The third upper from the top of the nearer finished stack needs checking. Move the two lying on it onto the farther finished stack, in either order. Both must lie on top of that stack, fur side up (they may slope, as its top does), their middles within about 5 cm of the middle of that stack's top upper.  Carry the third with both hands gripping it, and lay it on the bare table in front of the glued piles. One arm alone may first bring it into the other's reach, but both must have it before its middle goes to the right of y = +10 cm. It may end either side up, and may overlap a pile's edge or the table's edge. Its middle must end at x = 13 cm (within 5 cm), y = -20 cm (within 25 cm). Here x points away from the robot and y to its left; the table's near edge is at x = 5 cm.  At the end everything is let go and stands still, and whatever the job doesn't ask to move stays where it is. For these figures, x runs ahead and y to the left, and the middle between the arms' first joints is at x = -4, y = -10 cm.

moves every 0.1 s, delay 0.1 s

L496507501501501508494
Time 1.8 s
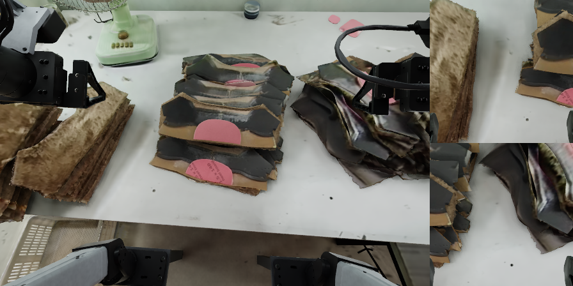C562 R573566303502588547600501495098 L437565309504588548600500492098

L493513503503502515494
L490516502504503521491
L487515500504502524494
L485514499504502526491
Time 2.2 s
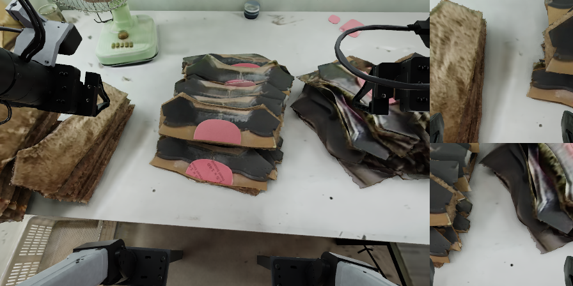C562 R573566303502588547600501495098 L437571310494586550599513490089

L483514500504502527494
L482514500504502528491
L482514500504501528493
L482513500504501528491
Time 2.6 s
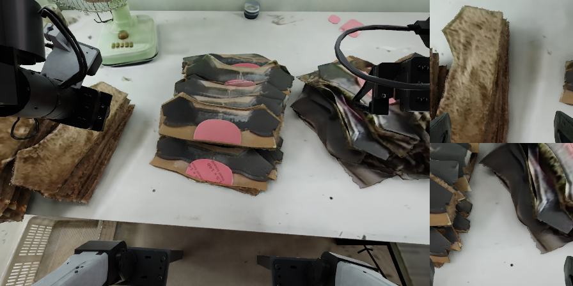C562 R573566303502588547600501495098 L434577312475580555592537488077

L482512500504501528494
L482512499503501529491
L482512498503501529494
L482512498503501529491
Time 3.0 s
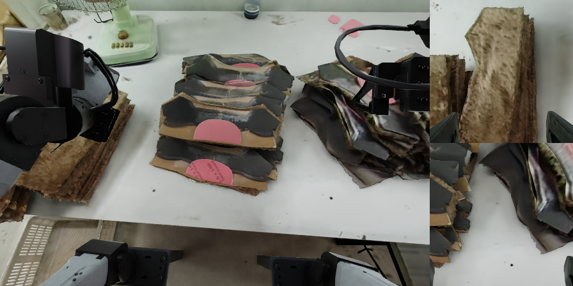C562 R573566303502588547600501495098 L430584313458567561579560488066

L482511498502501529494
L483511498501501529491
L484512498501501529494
L485513497500501529490
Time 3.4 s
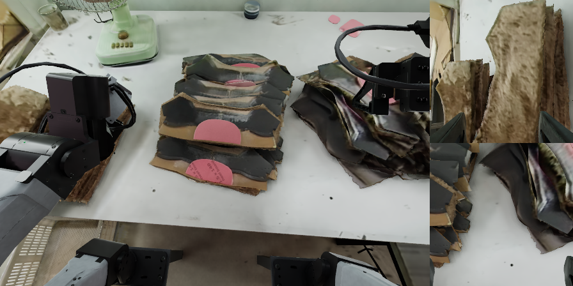C562 R573566303502588547600501495098 L426590315444550566560580491055

L485515496499501529493
L485519496498501529488
L486525495496501530491
L488536495492501526495
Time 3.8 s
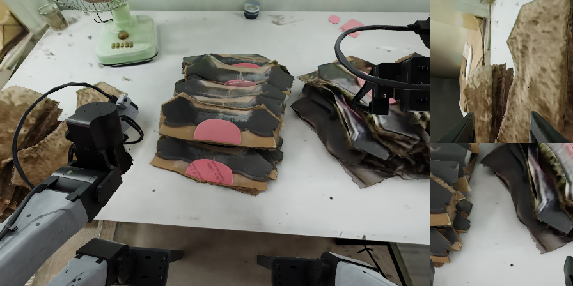C562 R573566303502588547600501495098 L423595317435526571538592501040

L490542495489500522500
L492539496489500517500
L492525496491499512500
L493521497492498507500
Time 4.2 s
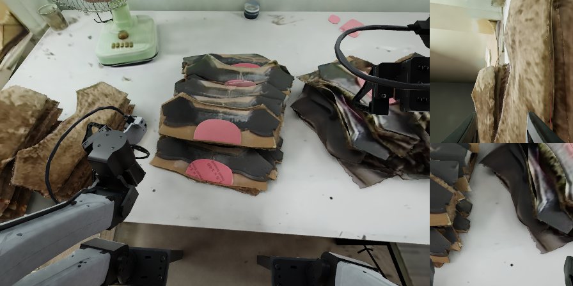C562 R573566303502588547600501495098 L421605317433515573521598499038

L495515498496498504500
L495516499498498502500
L495515498
L495513498
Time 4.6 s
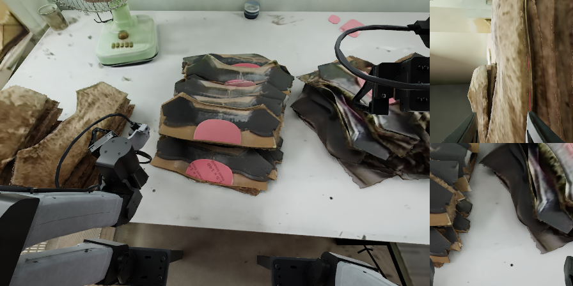C562 R573566303502588547600501495098 L421611316432515572515599494038

L496510498
L496509498
L496509499
L496509499
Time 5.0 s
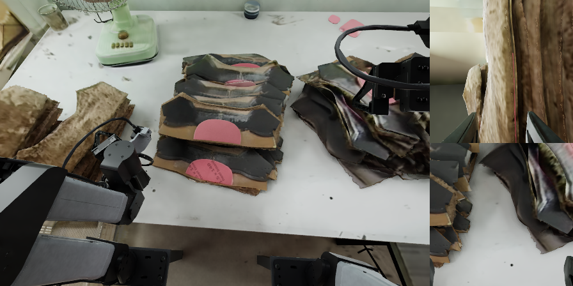C562 R573566303502588547600501495098 L420615316432515572515599494038

L496507498
L496503498
L496501498
L496499499
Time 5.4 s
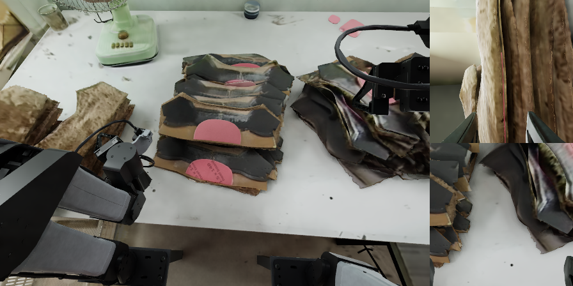C562 R573566303502588547600501495098 L420618316432515572515599493038

L496499499
L496500499
L497499499
L498500499
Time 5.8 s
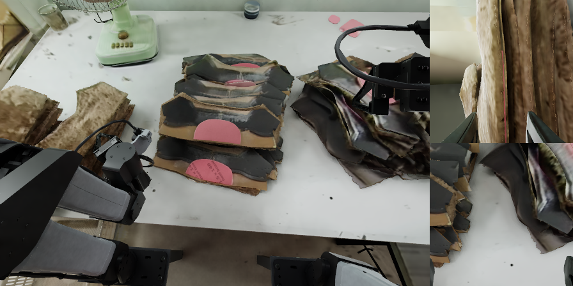C562 R573566303502588547600501495098 L420618316431515571515599493038

hold
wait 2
L497500503
L494499506
L494499508
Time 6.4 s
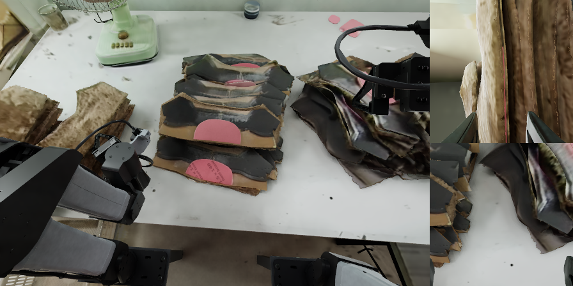C562 R573566303502588547600501495098 L418618316430515569514599493038

L496497512501503500500
L499497514501504499500
L501496516502505499500
L502495517502505499500
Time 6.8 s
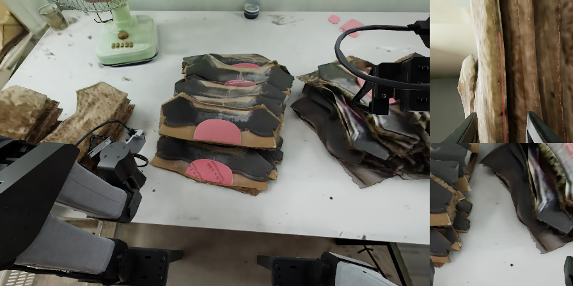C562 R573566303502588547600501495098 L415618315428516568514599492038

L502495517503504499500
L501494517503504499500
L500494518503504499500
L499494519503504499500
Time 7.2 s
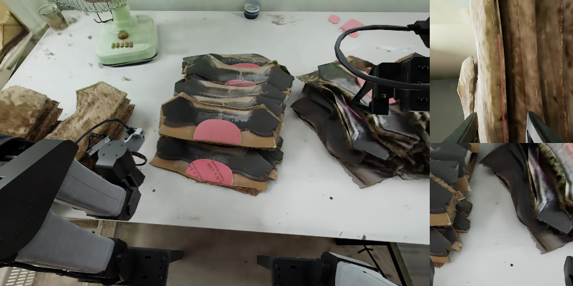C562 R573566303502588547600501495098 L414619316428516568514599491038

L499494519502504499500
L498494520502504499500
L498493520503504499500
L500494518503504499500
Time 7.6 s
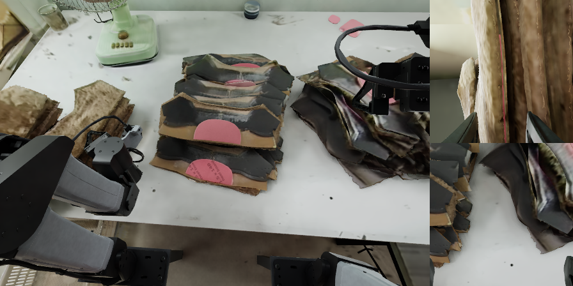C562 R573566303502588547600501495098 L412618319428516568514599492038

L503495515502504499500
L503492514502504499492
L503489515502504499492
L502481515504504499480
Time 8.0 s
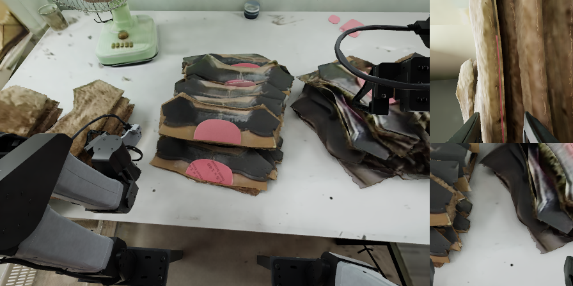C562 R573566303502588547600501495098 L411619319428517568514598490032

L501474516506504499484
L501466515506504499478
L502463514506504500485
L504452514507504500495
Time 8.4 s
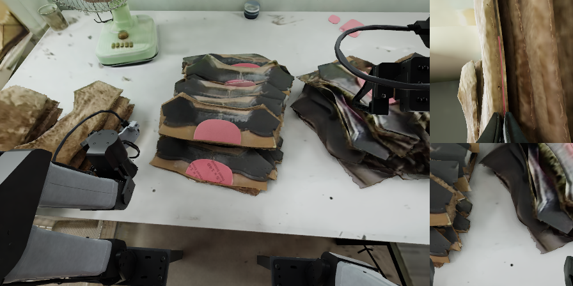C562 R573566303502588547600501495098 L411616320429519567514598487006

L504445514507503500495
L505439512509503499495
L506435511510503499495
L509446510509503499495
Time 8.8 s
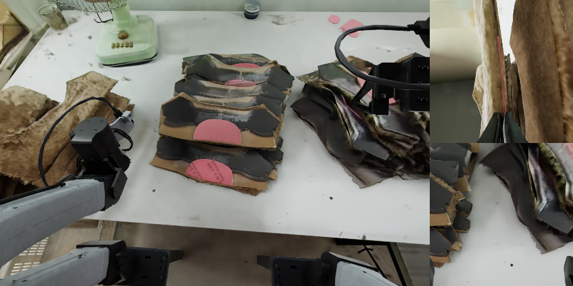C562 R573566303502588547600501495098 L411605321429520567514598485005

L512455510509503499495
L510468509508502499495
L508476508508502499495
L506478507508501499495
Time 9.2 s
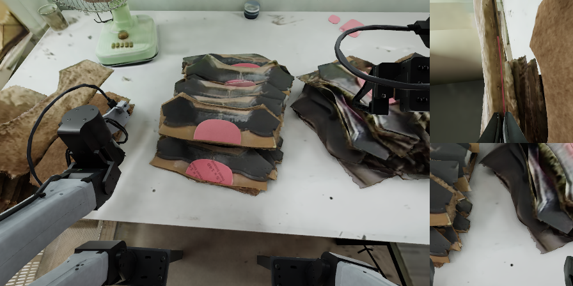C562 R573566303502588547600501495098 L412597321430519568514598487005

L506479507507501499495
L506479507507502499495
L506479507507502499495
L504483506506502499495
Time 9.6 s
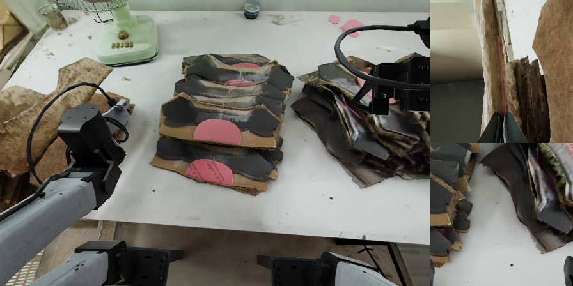C562 R573566303502588547600501495098 L412595322430518569514598489005

L503490504504501499495
L502496502
L502498502
hold
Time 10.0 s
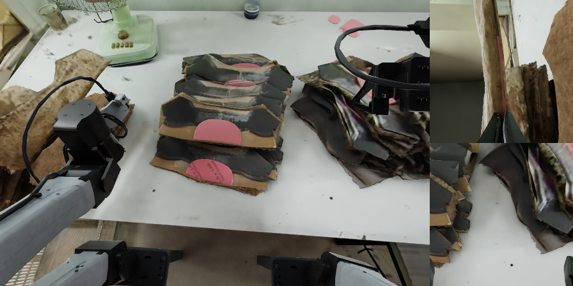C562 R573566303502588547600501495098 L413592323430515570514599492005

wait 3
L486495494500495501495
L473490489499490501495
L471489488499489501495
L465492484500491501495
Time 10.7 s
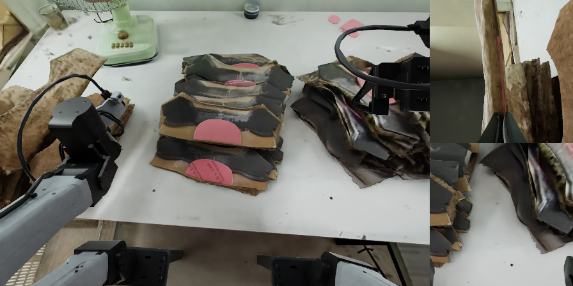C562 R573566303502588547600501495098 L410590322428515567515599493005

L461497482500493501495
L460502482498495502495
L464507484496499501495
L465512485495501501495
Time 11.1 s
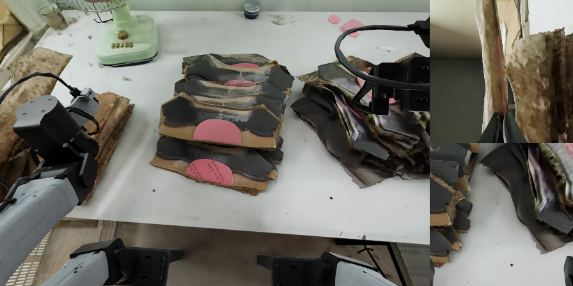C562 R573566303502588547600501495098 L396586317420513559515599499005

L467513485495502501495
L467516485495503500495
L467520485493503500495
L468523486493503499495
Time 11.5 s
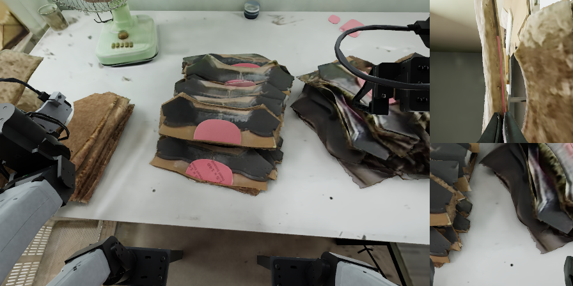C562 R573566303502588547600501495098 L384584312417511556513599501005

L470529488492503499495
L471532489493503498495
L482540493493504498495
L493547496493505497496
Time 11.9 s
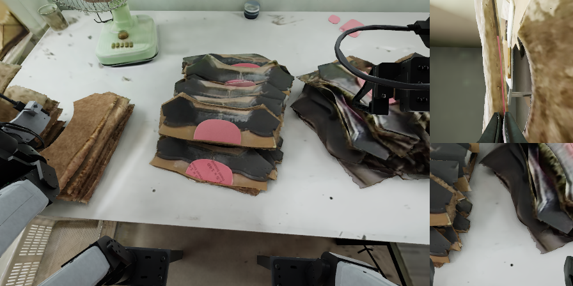C562 R573566303502588547600501495098 L371587306416509553512599501005

L502545498493505497496
L503539496492503496496
L501533494492502498514
L500532493492502499512
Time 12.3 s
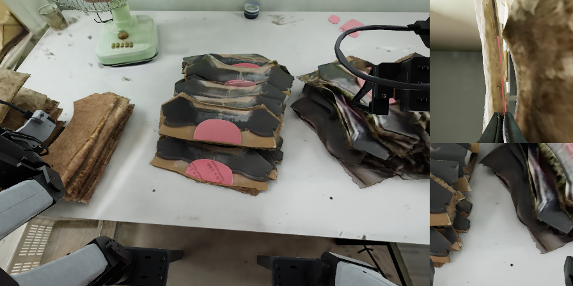C562 R573566303502588547600501495098 L369593307417510555512599500006

L500539493490501499522
L500542493489501498513
L502537491490501497507
L505531490492501497500
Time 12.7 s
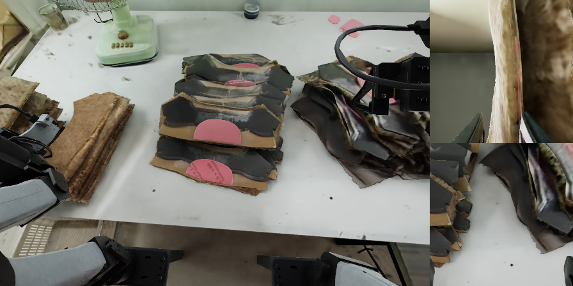C562 R573566303502588547600501495098 L368597308417509556509600499029

L512524486493501498500
L516523483493501497500
L517521483494501497500
L515514484495501498500
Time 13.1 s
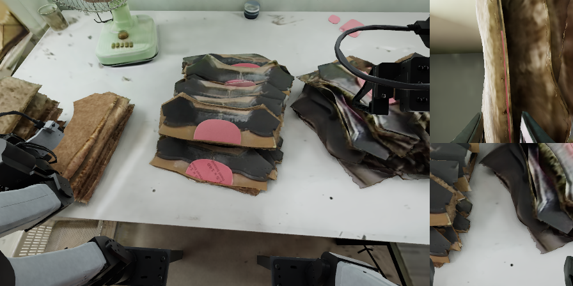C562 R573566303502588547600501495098 L370600306417511555510599496029

L514516485495500498500
L514516487494500498500
L514517488494500497500
L513517488494500497500
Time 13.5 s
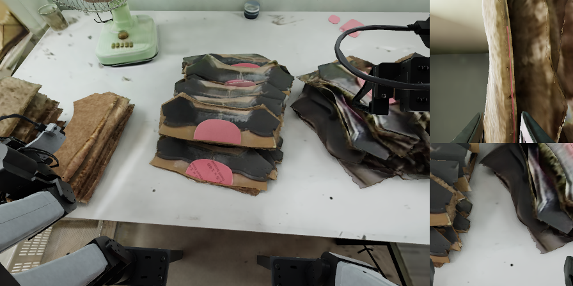C562 R573566303502588547600501495098 L373599303418510556510599496029

L512516487495500498500
L512517487495500498500
L509519489494499497500
L507520491494499497500
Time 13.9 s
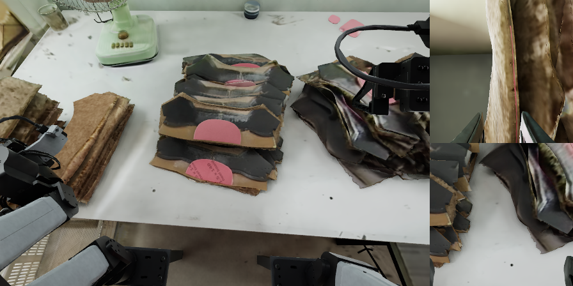C562 R573566303502588547600501495098 L376598301418510557509600497029

L505520492494499497500
L505520492494499497500
L505520492494500497500
L505519492495500498500
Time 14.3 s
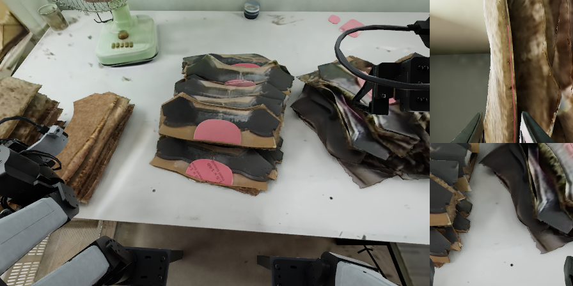C562 R573566303502588547600501495098 L376598301418511556510599495029

L504515494496500498500
L502509496
L500504498
L500503498
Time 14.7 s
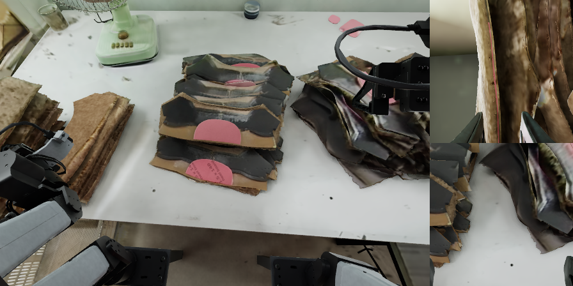C562 R573566303502588547600501495098 L377602300418514556512599493029

L500502499
hold
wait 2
L515501501500499499500
L530501501500497498500
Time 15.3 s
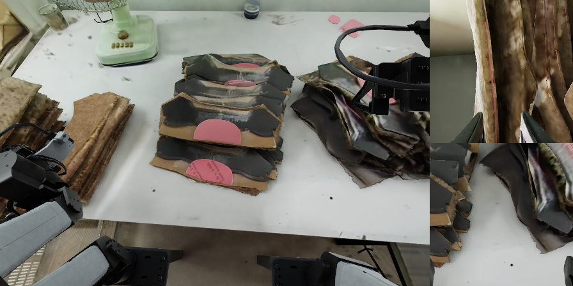C562 R573566303502588547600501495098 L377602299418514556512599492029

L536498500501496499500
L534494497504492499500
L534495494504490498500
L532496493504489497500
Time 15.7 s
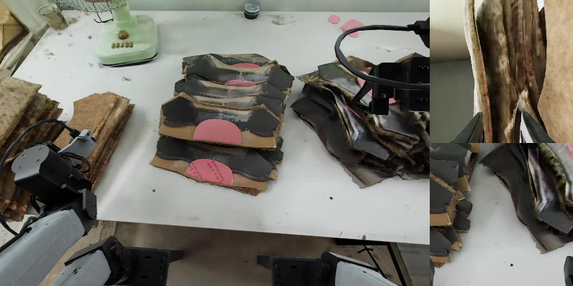C562 R573566303502588547600501495098 L392604302420519558513598487029

L530497491505487498500
L530498492506486498500
L528496493507487498500
L519501495510487498500
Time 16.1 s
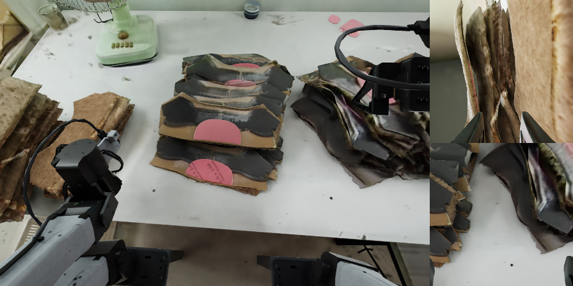C562 R573566303502588547600501495098 L406608301419524554516597481029

L511503499513488499500
L507507501512490499500
L503511500508493499500
L500511499507495499500
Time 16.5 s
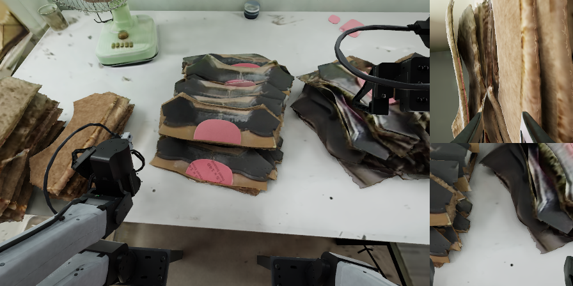C562 R573566303502588547600501495098 L411613301416522549517598487029

L499513497504496499500
L499513497502497500500
L499510499502498500500
L500509499
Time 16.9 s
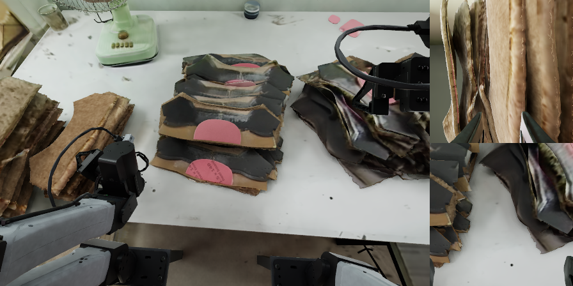C562 R573566303502588547600501495098 L411616301414520547518598492029

L499509498
L499509499
L499509499
L499506499
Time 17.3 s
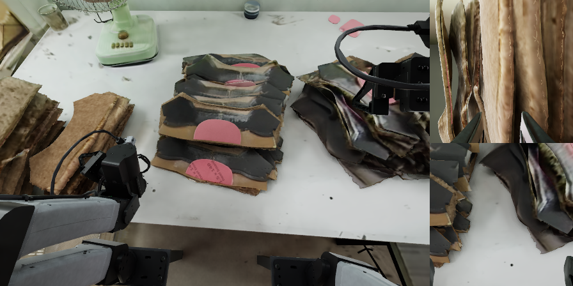C562 R573566303502588547600501495098 L411619301414520548518598492029

L499503498
hold
hold
hold
hold
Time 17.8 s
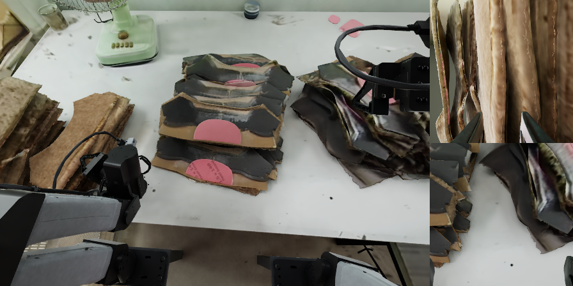C562 R573566303502588547600501495098 L411620301414520547518598491029

L497499501
L494499503
L493499504
L491501505
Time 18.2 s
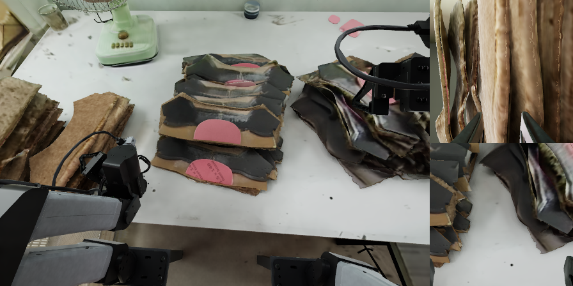C562 R573566303502588547600501495098 L410620301414519547518598494029

L493502506
L494503507498502500500
L494502508498503500500
L494502508498503499500
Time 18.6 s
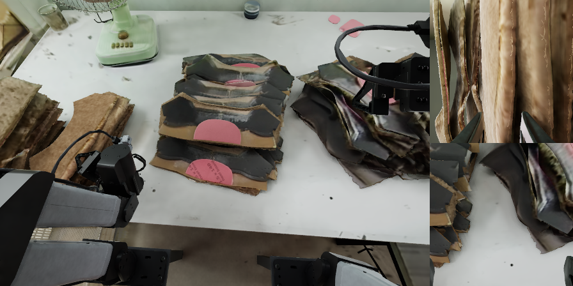C562 R573566303502588547600501495098 L408620302413518546518598495029

L494502508497503499500
L495501509498503499500
L498500509
L501499508
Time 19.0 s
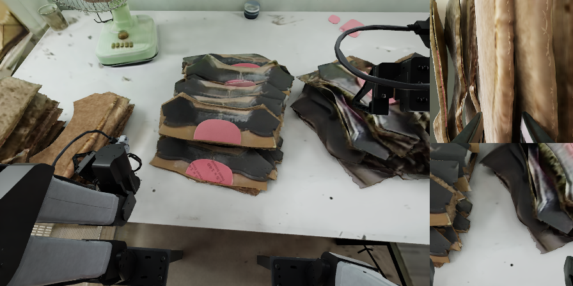C562 R573566303502588547600501495098 L405621302413520545518598492029

L502499508
L501500507
L501500507
L502500507
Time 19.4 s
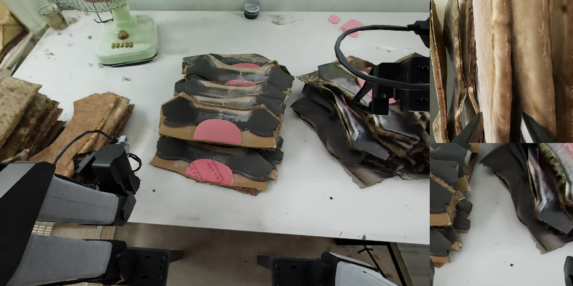C562 R573566303502588547600501495098 L405621302413520545518598492029

L501500507
L501500507
L501499507
L501498505
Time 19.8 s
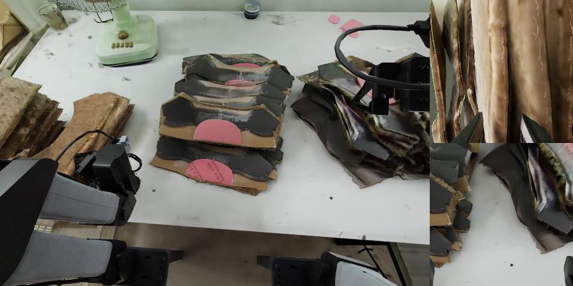C562 R573566303502588547600501495098 L405622302414520546518598492029

L500498505
L500498504
L500499502
hold
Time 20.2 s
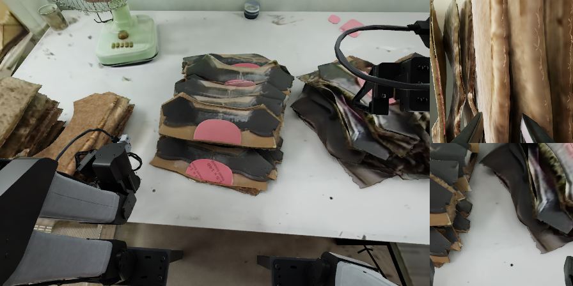C562 R573566303502588547600501495098 L406621304414520547519598492029

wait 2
L498501500
L498502501
L497503501
L497503502
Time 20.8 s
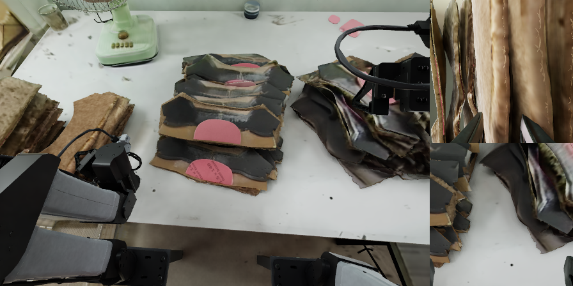C562 R573566303502588547600501495098 L405621304414520547519598493029

L496503502
L496503502
L495503503
L495504503
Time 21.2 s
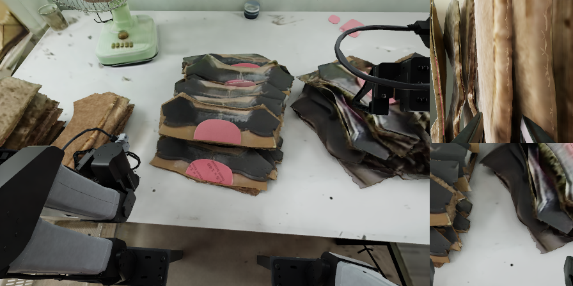C562 R573566303502588547600501495098 L404621304414519546518598494029

L495503504
L495503504
L495502504
L497502503
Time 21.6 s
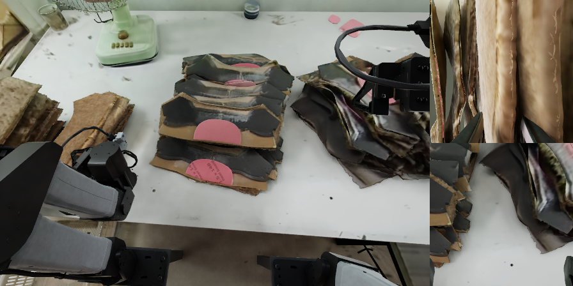C562 R573566303502588547600501495098 L402621305413519546518598494029

L498502503
L499502502
L500502502
L500502502
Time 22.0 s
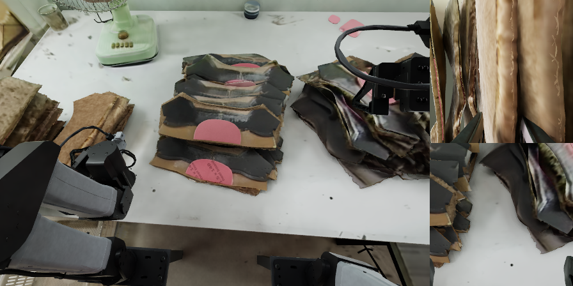C562 R573566303502588547600501495098 L402621305413519546518598493029

L500501502499501500484
L500499502500501500484
L500496501500501500478
L500494500500500500486
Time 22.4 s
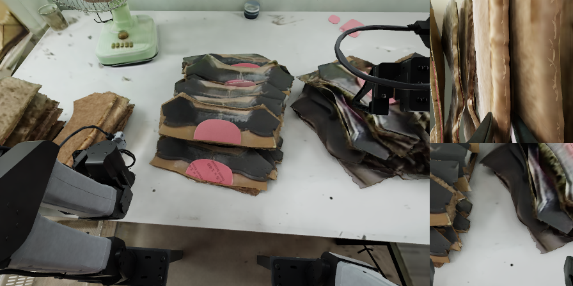C562 R573566303502588547600501495098 L401621306414520547518598493012

L500490500500500500491
L503494499498502499495
L505487499
L506480499
